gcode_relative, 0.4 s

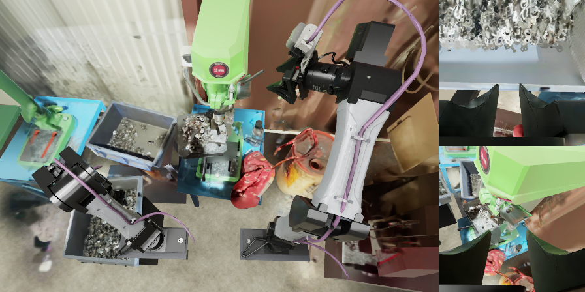R 330 -147 422, 54 79 -30, 84 -46 30, 52. L 132 380 -102, -8 19 -98, 99 8 -7, 30. Camera -82 -18 831, 48 1 -88, 2 -100 0

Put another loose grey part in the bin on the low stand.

T1 G91 G1 X0.0 Y0.0 Z0.0 A0.0 B0.0 C0.0 S52.0
T2 G91 G1 X66.6 Y-42.3 Z52.8 A-5.7 B-1.0 C-3.7 S34.7
